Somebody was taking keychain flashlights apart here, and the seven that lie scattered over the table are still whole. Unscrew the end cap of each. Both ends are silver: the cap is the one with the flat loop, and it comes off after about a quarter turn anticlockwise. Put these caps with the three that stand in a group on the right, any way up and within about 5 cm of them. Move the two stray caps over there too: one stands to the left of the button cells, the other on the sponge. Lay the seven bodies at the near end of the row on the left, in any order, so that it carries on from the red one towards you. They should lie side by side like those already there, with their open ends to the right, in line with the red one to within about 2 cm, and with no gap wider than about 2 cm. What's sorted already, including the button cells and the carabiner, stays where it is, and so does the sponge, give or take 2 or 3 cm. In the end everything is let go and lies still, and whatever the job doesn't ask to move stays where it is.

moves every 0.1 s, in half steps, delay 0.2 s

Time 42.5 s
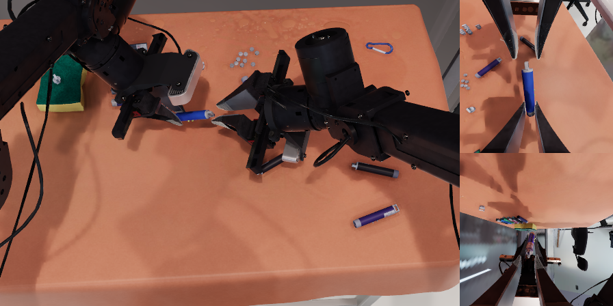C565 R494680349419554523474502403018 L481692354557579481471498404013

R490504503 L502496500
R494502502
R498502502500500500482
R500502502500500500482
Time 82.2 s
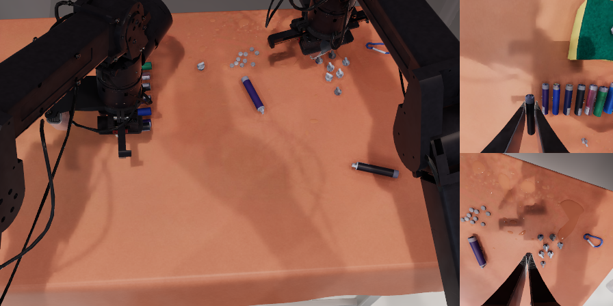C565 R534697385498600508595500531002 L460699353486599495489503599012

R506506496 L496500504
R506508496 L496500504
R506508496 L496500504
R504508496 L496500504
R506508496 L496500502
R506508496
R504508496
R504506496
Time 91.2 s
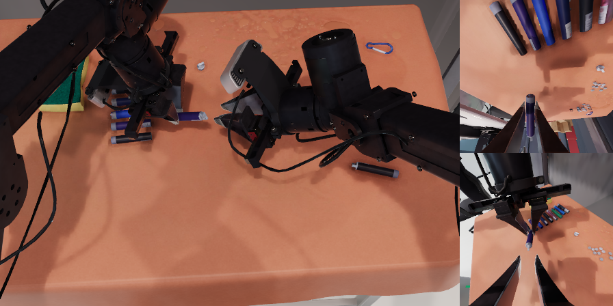C565 R497680350420555525539516591019 L483690353533593487530503595012

R496500502
hold
R492502502498502502500
R488504499494504502500
R480510503492506504500
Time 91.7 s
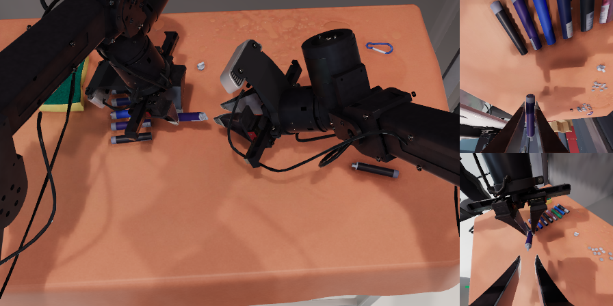C565 R497681350420555525539516591019 L483690353533593486530503595012

R474516505490506503500 L502500500
R473516509494504504500
R473512509
R481508509
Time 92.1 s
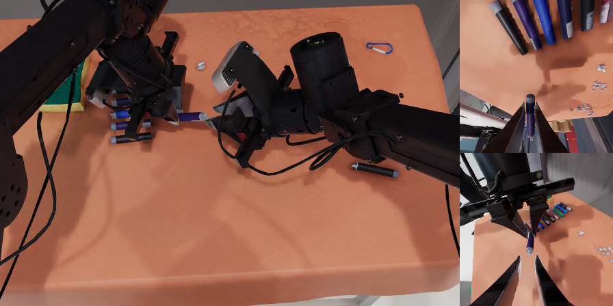C565 R493683350420555524541521589019 L483690353533593486530503595012

R488504505 L500498502
R494502506500502500481
R496500504500500500481
R496500502500500502490
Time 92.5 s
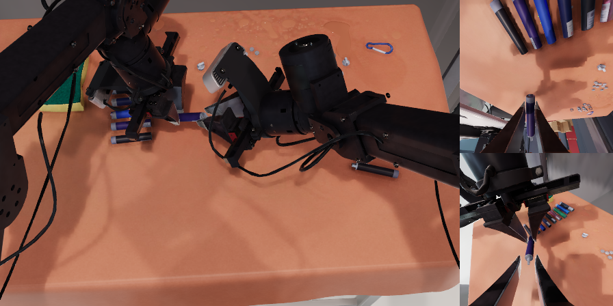C565 R491684351420555524542522588014 L483690353533593487530503595012

R496500500
R496500500516490497500
R498502500531480492500
R498500502563458482498
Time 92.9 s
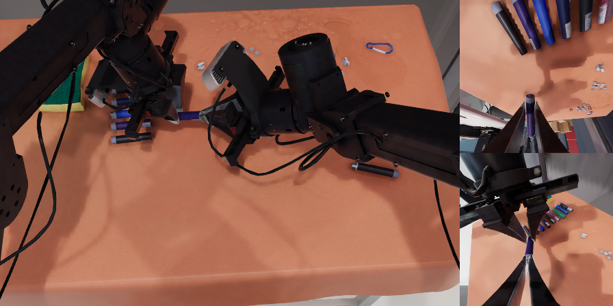C565 R491684351420555525542521588002 L483690353533594487530503595012

R500500502590442473498
R500500502606430468498
R500498502610428468498
R500498502610428466498
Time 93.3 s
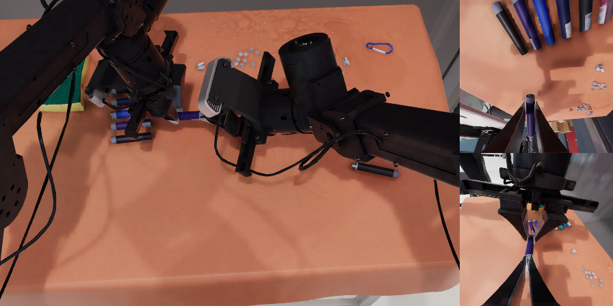C565 R491684352420554525517481597002 L483690353533594487530503595012

R500498500610426466498
R500496500610426466498
R498496498610426466498
R498496498602432470498 L500500500
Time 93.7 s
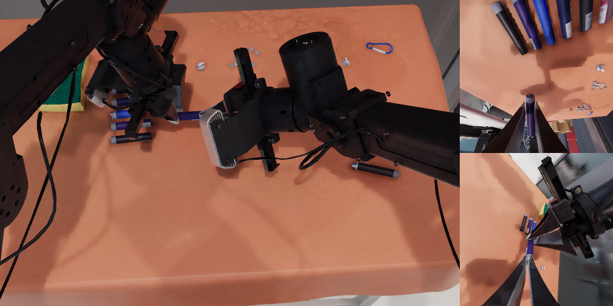C565 R491683352419554525469426560002 L483690353533594487530503595012

R496498498592440471498
R502496496559460481498
R506494494533478490498 L500502500
R519488491512490497498
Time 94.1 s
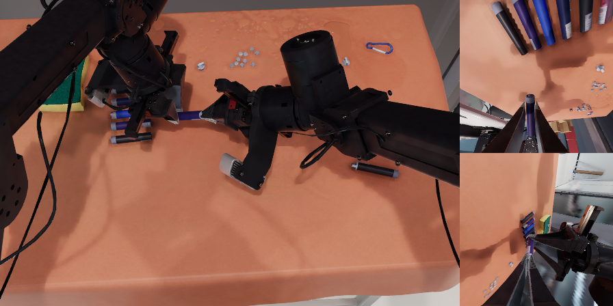C565 R491682352419554524444418494002 L483690353533593487530503595012

R527484488 L496504502
R530488494488504499498 L490506503502498506490
R528494500478510499498 L482508503501498510490
R533506510460524496498 L478510501501494514490
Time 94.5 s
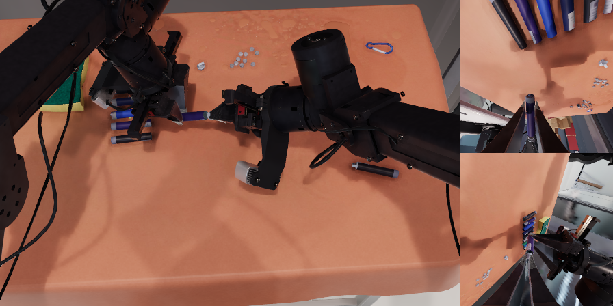C565 R494680351419554524442420483002 L484689352536592486531503595012

R539510516446534497498 L474512499501492516490
R551518527428552494498 L468514496501490520490
R562530534414564491498 L466510498503488522490
R570536534406576489498 L460510498503486526490
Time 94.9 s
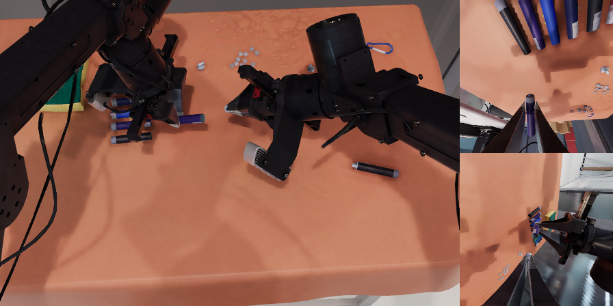C565 R501680354424561523440421512002 L482691352532594485528505596012

R574538532407584487498 L456512497502484528490
R572538530411592485498 L452512495502482532490
R574536530415596483498 L448512491502480534490
R574534532423602482498 L448514491504478534490
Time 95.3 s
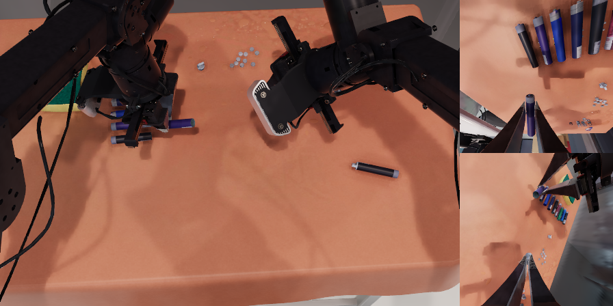C565 R513684363440577519456448573002 L478693351521597488520508598012

R576534532427606480498 L446514491504478534490
R574534530435610478498 L446514493506478534490
R577534528439612476498 L448512493508480535490
R573530528449610477498 L452510495508482533490
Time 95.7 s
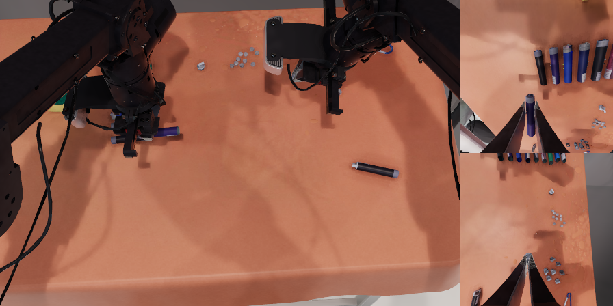C565 R527690372461591514510489599002 L471696349506599489507510599012

R571528526457608476498 L454508499508482529490
R563524522465598476498 L458506500509484525490
R555522519471588476498 L460504500509488523490
R547520513479574479498 L466502500507490520490
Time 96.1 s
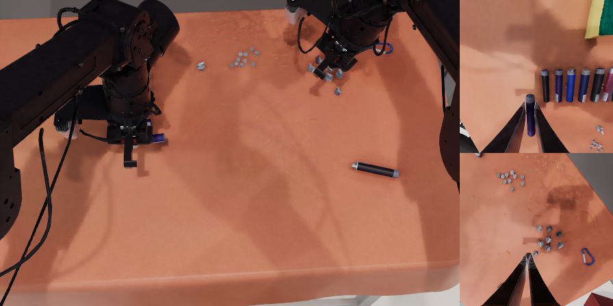C565 R540694379482598507569508572002 L465699347493599492495508600012

R542518508483566481498 L472500500507492518490
R534514506489552485498 L476498501505494514490
R528510504491540487498 L478498501503498512490
R518508501492526492498 L480496503503498510490
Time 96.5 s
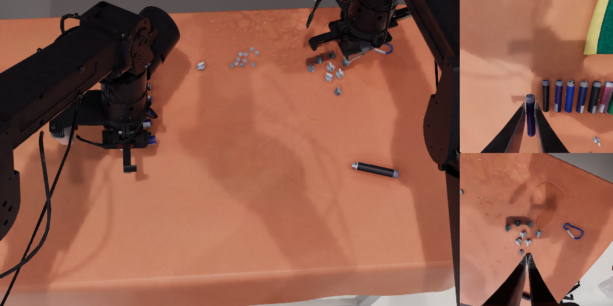C565 R548697383496600502594503535002 L463700347486599494489505599012

R512506497494516494498 L480496503503500510490
R506506494496508496498 L482496503503500510490
R504504494 L482496503503500510490
R504504496 L482496503504500508490
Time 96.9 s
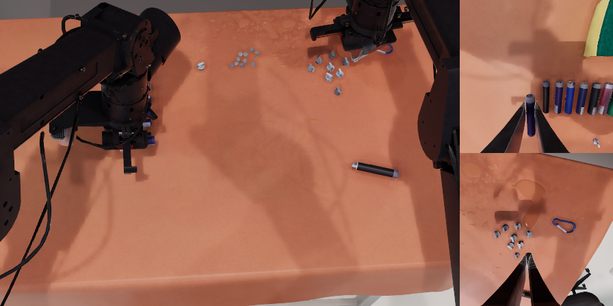C565 R550698384500600499598500521002 L462700347485599494489504599012

R502504496 L482496503504500508490
R502502496 L482496503504500508490
R502502496 L484496503504500508490
R502502496 L484496503502500508490
R502502496 L482496503502500508490
R502502496 L482496503502498508490
R502502496 L482498501502500508490
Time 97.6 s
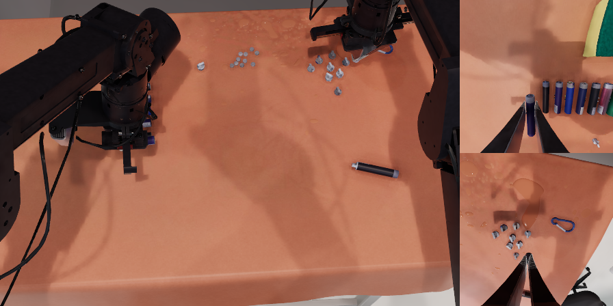C565 R551698384501600499598500520002 L462700347485599495489504599012

L484498501502500508490
L484498501502500508490
L482498501502500508490
L482498501502500508490
R500506498 L482504501502500508490
R500512498 L480510501502500508490
R500524502 L478526503502500508490
R498534504 L476538503504500508490
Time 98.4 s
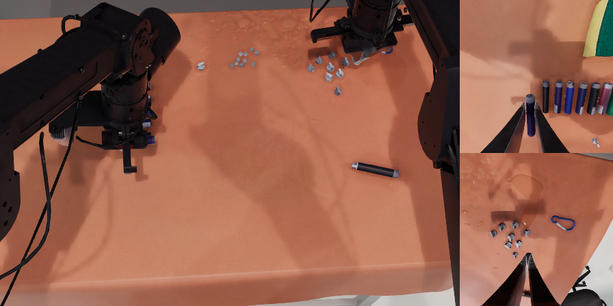C565 R551699383501600498598499519002 L462700347485599494489504599012

R498534506 L474540505504500508490
R498528506 L476536505502500508490
R498520506 L478524507502500508490
R500514504 L480518503501500510490
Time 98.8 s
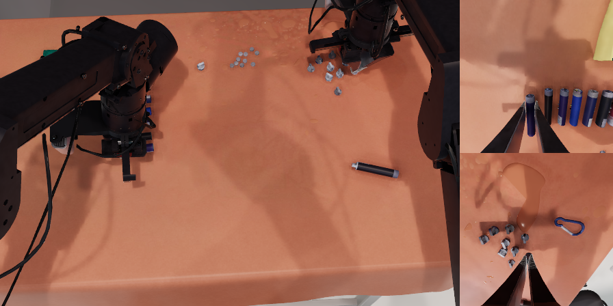C565 R551705383501600497598499519002 L461706346485599495489504599012

R500506504502500500514 L480510501501500510514
R500504504500500500507 L480506501501500510506
L480506501501500510500
L480504501501500510500
